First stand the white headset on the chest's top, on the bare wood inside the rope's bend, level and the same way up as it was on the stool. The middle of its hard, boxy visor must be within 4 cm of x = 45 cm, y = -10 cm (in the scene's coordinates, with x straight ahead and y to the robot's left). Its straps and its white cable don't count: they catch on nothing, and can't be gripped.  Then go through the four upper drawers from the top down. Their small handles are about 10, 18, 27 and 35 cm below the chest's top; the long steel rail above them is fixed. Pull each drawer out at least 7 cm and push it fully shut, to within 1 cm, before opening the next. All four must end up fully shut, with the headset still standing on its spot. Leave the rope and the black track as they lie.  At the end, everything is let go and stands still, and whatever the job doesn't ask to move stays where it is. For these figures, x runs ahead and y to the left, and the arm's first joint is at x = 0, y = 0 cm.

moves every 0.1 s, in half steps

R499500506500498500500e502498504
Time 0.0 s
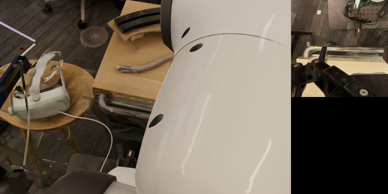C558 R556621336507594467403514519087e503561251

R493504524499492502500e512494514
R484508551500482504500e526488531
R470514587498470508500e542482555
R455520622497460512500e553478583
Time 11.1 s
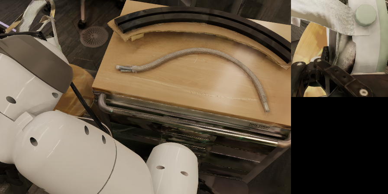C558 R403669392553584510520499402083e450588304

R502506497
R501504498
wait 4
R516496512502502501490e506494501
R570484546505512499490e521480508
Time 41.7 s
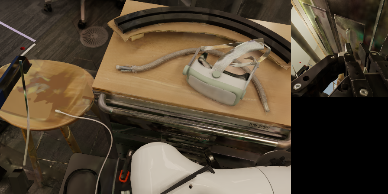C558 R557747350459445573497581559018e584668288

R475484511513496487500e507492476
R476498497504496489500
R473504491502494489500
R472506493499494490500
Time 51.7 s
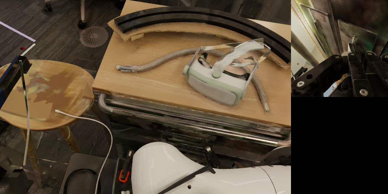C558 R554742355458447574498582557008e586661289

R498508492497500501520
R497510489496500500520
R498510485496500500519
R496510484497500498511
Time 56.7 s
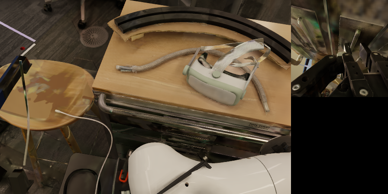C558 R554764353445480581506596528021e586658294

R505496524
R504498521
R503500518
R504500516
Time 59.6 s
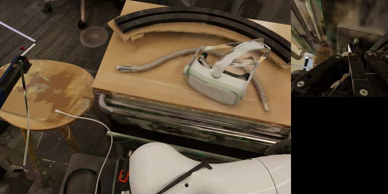C558 R551764342446483583505597523007e587656291

R488500453505498499493
R491500460505498499493
R493500465505498499493
R492500470505498499493
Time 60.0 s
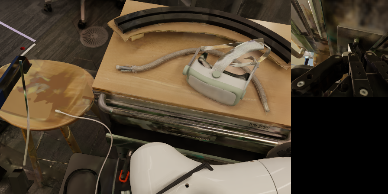C558 R551764340446483583505597523007e587656290

R494500471505496499493
R494500471505496499493
R493500473505498499493
R495500481
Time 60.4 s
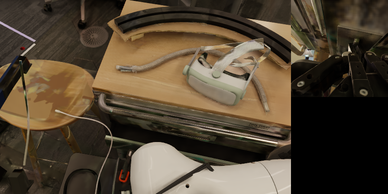C558 R550764337446483582505597524007e587656288

R497500489
hold
R501500505
R502500508
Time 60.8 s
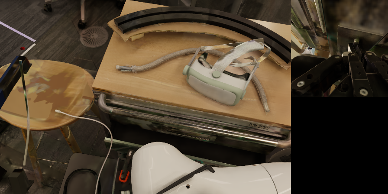C558 R550764335446482582506597525007e587657286

R502500508
R502500508
R502500508
R502500508
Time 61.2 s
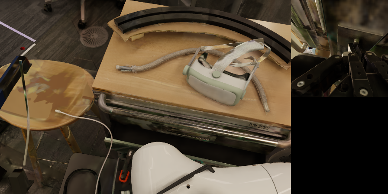C558 R550764335445481582506596526007e587657286

R502500508
R502500508
R502500508
R509500536
R513500561
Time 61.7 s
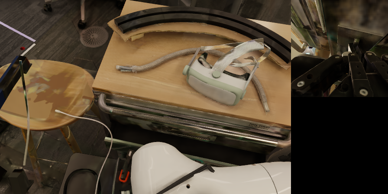C558 R550764337445481581506596527007e587657288

R515500572
R518500580
R518500576
R515500565
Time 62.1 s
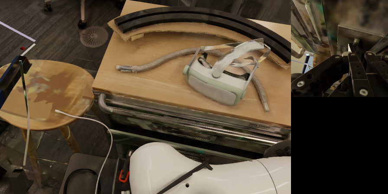C558 R552764346444481581506596527007e586658291

R512500554
R509500543
R507500535
R508500530
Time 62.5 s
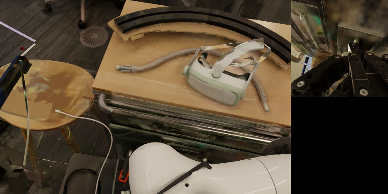C558 R553764351444481581506596528007e586658293

R508500530
R507500532
R507500535
R507500532
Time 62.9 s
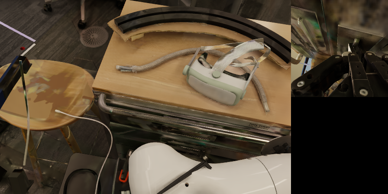C558 R554764353444481581506596528007e586658294

R505500526
R504500521
R502500515
R502500513
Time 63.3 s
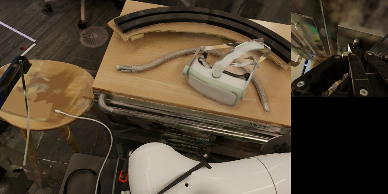C558 R554764355445481581506596527007e586658295

R502500508
hold
hold
hold
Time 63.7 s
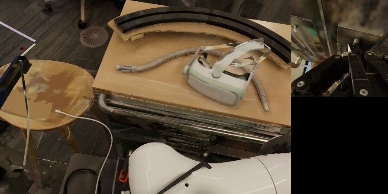C558 R554764356445480581505596527007e586658295

R500500500497500501530
R499500497498500499530
R499502495498500499528
R502502492499500497519
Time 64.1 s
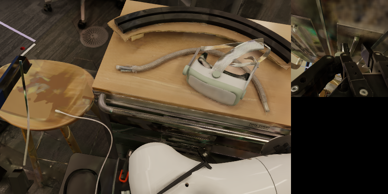C558 R553764356446481582504597525030e586658294

R500500500500500500511
R500500500
hold
hold
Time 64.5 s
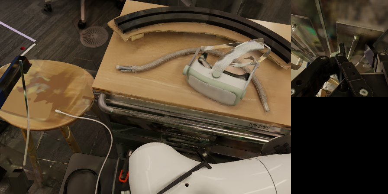C558 R553764356446481582503597525037e586658294

hold
R506500490503500495500
R509502480503500490500
R507506465503500490500
R504508451502500492500
R499530443493498496489
R492550439484498500489
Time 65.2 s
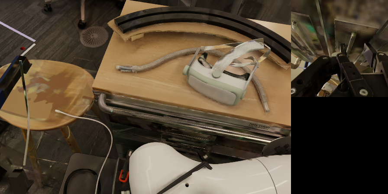C558 R554766353446483583505597523030e586658293

R487566448478496501492
R486568461479498504500
R490566473482498503500
R492560479486498504500
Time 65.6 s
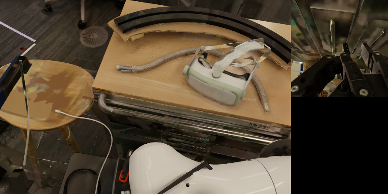C558 R552774350447491584503599512026e586660293

R495546481492496502500
R498540485492494502500
R499538490490494501500
R500536493490494501500
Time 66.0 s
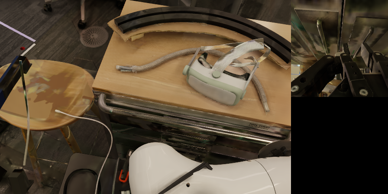C558 R552778351448494585502600507026e585661293

R499534495491494499500
R496532495491494499500
R496534495491494499500
R497530494493494500500e495516501
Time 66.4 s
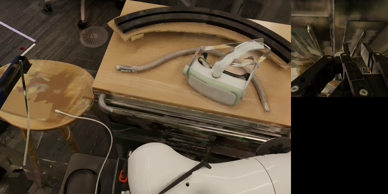C558 R553781352447498585501600503026e585661295

R496524491496496500500e497516498
R498520487
R499516483
R498514480
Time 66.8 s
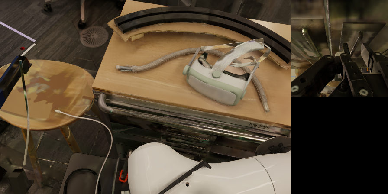C558 R552782353447500585501600501026e585662295

R498514480
R500512481
R499508483
R498502487
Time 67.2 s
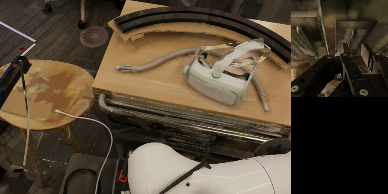C558 R553784351447501585501600500026e584663295

R498496492
R498492496
R498490499
R497492501
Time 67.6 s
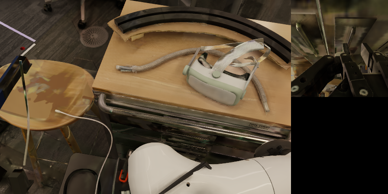C558 R552784351446500584501600501026e584664294

R498494499
R500496500
hold
hold
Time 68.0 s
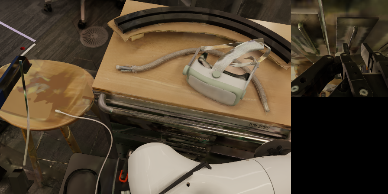C558 R552784351446499584501600501026e584664294

hold
R499500509
R502498515497498501500
R501498522
R503498527
R501498526
R503500527
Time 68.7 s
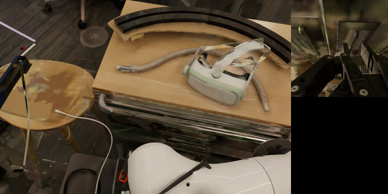C558 R552784353445499584501600502026e584664295

R504502528
R505502526
R505504524
R503504518
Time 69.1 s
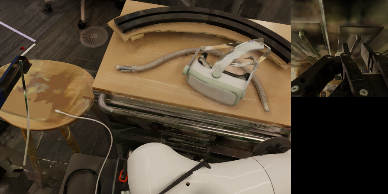C558 R553783354445498583501600503026e584664296

R502504515
R504504514495502501500
R504504514495502501500
R504506514
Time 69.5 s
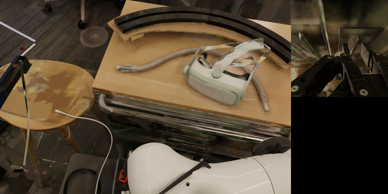C558 R553783355445498583500600502026e584664296

R503506511
R503506506
R501504503
R503500499
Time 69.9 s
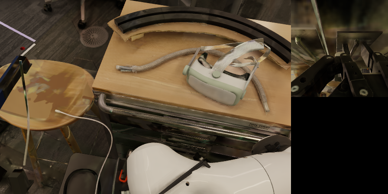C558 R553784356445500583500600500026e583664297

hold
hold
hold
hold
R497498498
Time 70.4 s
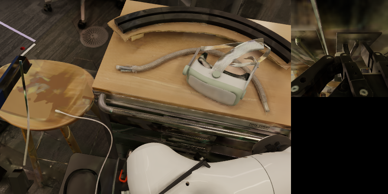C558 R553784356445500583500600500026e583663297

hold
hold
hold
hold
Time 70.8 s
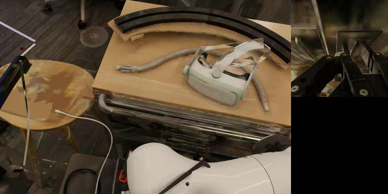C558 R553784356445500584500600500026e584663297

R502500501501500498474
R501502503501500498474
R499502502500500500477
R497502501500500500487
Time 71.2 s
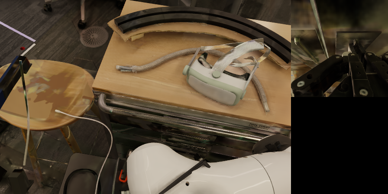C558 R553784356445501584501600499007e584663297

R493498480502500501493
R490498462502500501493
R483498439502500501493
R479498422
R478498412
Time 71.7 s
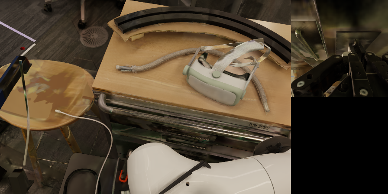C558 R552784352446501584500600499007e584663296

R478498415
R479498425
R484498437
R487498448503496499493
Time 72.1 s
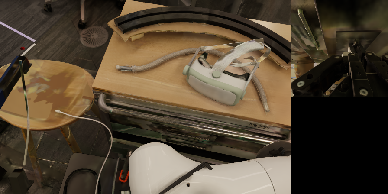C558 R550784344447501585500600498007e585663293

R487498455504494500493
R488498458504494500493
R488498458504494500493e503506472
R487498455504494500493e502506469
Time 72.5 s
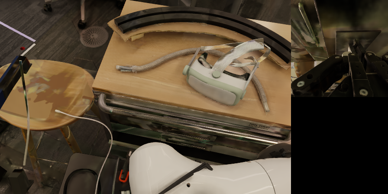C558 R550784342447501585500600498007e585663291

R488498458504494500493
R489498463504494500493
R491498472505496499493
R493498477505496499493
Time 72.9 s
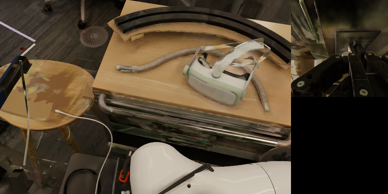C558 R549784339447501585500600498007e585663289

R493498480505494499493
R493498480505494499493
R492498482504494500493
R495498485
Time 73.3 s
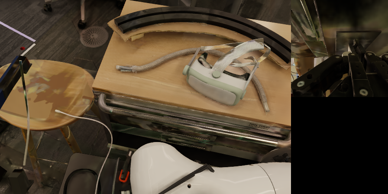C558 R549784338446501584500600499007e585663288

R496498491
hold
R498498503
R499498506
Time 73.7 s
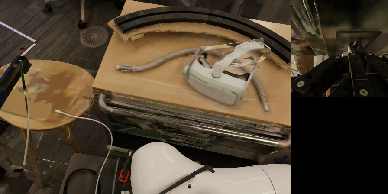C558 R548784336445501584501600499007e585663287

R499498506
R499498506
R499498506
R499498506
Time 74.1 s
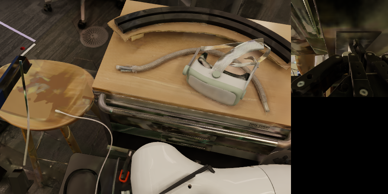C558 R548784336445500583500600500007e585664288

R499498506
R499498506
R499498506
R507498535
R513498561
R515498572
R519498586
R519498586
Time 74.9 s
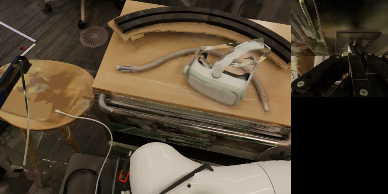C558 R550784342443500582501600501007e585664291

R518498580497506501493
R515498569497506501493
R513498557497506501493
R510498546497506501493
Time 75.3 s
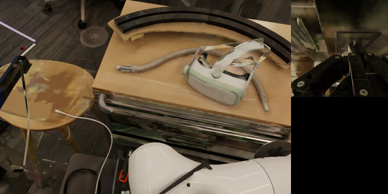C558 R551784349443499582501600501007e584664294

R508498542497506501493
R509498540497506501493
R509498543497506501493
R510498546497506501493
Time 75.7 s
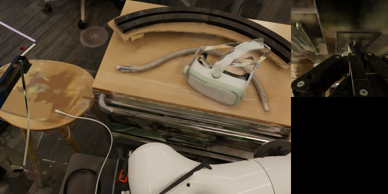C558 R552784351443500582501600501007e584664294

R509498543497506501493
R507498539497506501493
R507498535496506502493
R506498529496506502493
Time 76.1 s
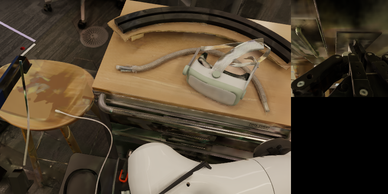C558 R552784353443500582501600501007e584664295

R505498526496506502493
R505498526496506502493
R505498524496506502493
R503498518
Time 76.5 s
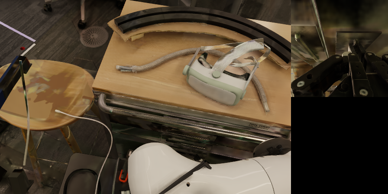C558 R553784356445500583501600501007e584664295

R501498510
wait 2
R499498497
R498498492
R497498489497502501530
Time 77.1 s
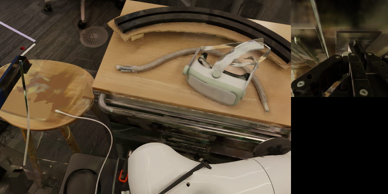C558 R553784356445500583501600501008e584664296

R496498486497502501530
R497498482497502501540
R503502472497502498531
R508504456498502496539
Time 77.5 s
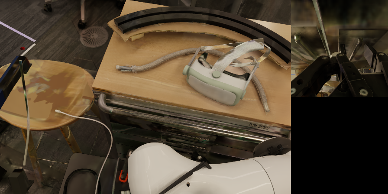C558 R551783357445498583499600502039e584664296

R509504442498502496531
R515504432498502496540
R519504428499500495535
R520502431499498495526
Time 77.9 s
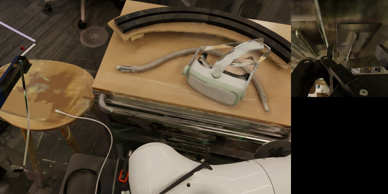C558 R552784354447499585498600500074e584664294

R519500437499498495517
R517500440501496494509
R514498441501494494500
R513500443501494494500
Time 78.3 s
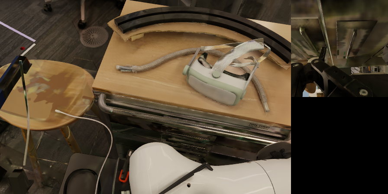C558 R554784351447499585498600500087e585663292

R514502441501494494500
R513502447501494494500
R511502451501494494500
R508502456501494494500
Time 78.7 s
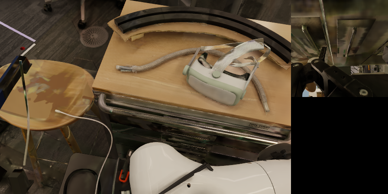C558 R555783349447499585498600500087e585663292

R507502457501494494500
R507502457500494496500
R507504457500494496500
R507502465
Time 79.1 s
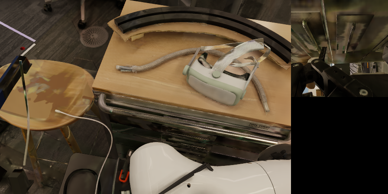C558 R555784346446500584499600499087e585663291

R506502478
R502500489
hold
R496502502
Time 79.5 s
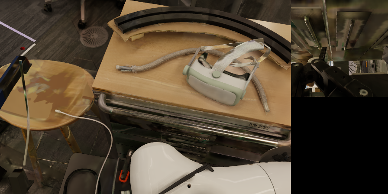C558 R556783343445500584500600500087e585663290

R497502505
R497502505
R498502503
R498502503
R498502503
R498502503
R498502503
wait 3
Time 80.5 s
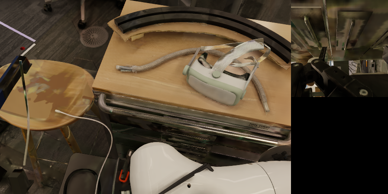C558 R555783344445500583500600500087e585663290

hold
hold
hold
hold
